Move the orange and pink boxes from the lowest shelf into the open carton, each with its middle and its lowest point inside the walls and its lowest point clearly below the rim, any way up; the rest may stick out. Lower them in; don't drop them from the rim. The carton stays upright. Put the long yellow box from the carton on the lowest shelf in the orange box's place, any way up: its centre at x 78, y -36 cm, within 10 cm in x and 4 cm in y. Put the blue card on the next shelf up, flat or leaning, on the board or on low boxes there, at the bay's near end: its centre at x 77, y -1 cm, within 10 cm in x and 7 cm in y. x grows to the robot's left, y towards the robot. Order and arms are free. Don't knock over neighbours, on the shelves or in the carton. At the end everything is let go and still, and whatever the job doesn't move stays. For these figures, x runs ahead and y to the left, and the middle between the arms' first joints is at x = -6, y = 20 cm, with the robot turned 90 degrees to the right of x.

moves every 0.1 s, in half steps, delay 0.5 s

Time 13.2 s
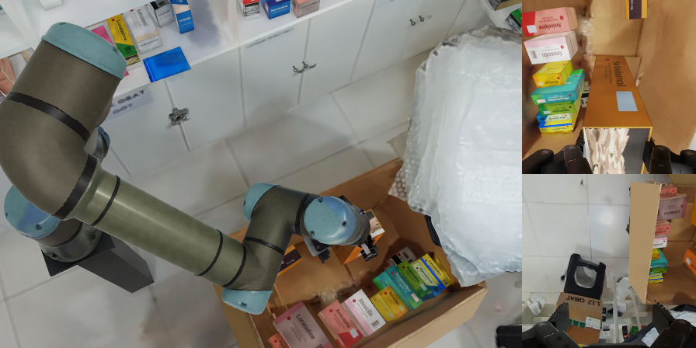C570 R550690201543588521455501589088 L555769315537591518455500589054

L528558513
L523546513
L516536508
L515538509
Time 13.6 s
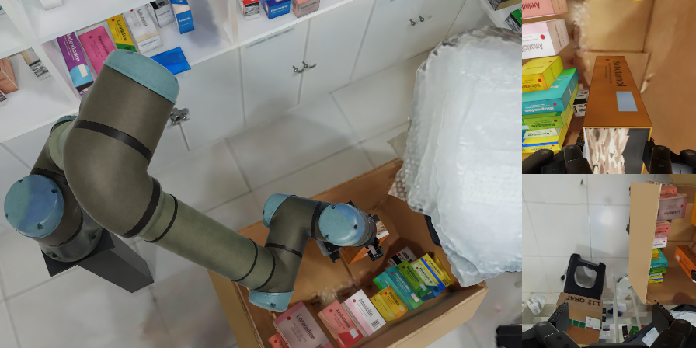C570 R550690201543588521455501589088 L564792320537591518455500589054

L512538506
L511536507
L505522503
L502512503
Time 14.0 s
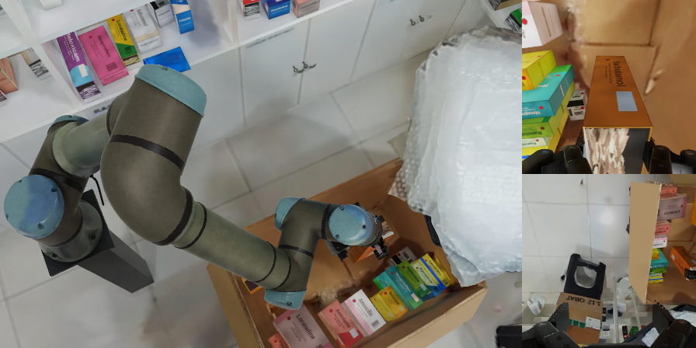C570 R550690201543588521455501589088 L570802323537591518455500589054

L500504500
hold
L500504500
hold
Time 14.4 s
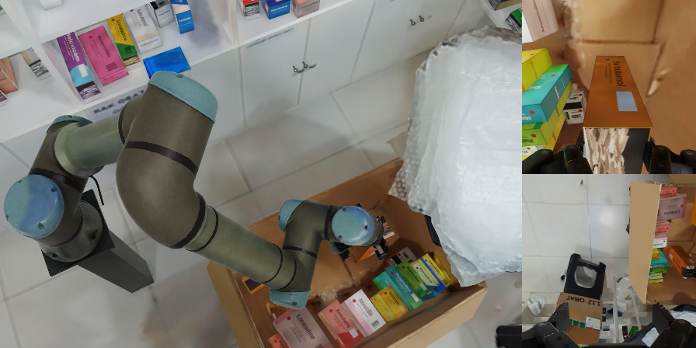C570 R550690201543588521455501589088 L572808324537591518455500589054

hold
hold
hold
L501500502500500500534
L500502500500500500534
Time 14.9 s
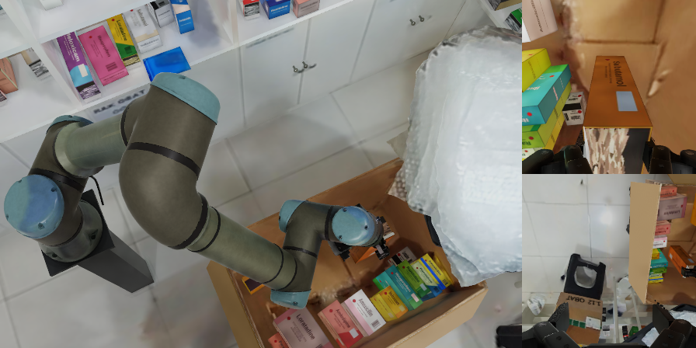C570 R550690201543588521455501589088 L572809324537591518455500589054

L500502500500500500534
L500500500500500500527
L500500500500500500515
hold
hold
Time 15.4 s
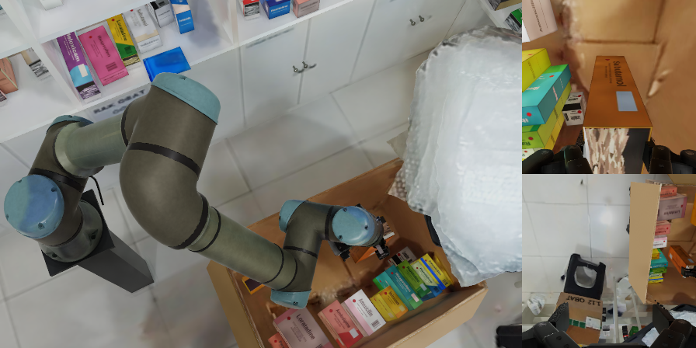C570 R550690201543588521455501589088 L572809324537591518455500589058

hold
L489484496
L479470489
L453444476500500503500
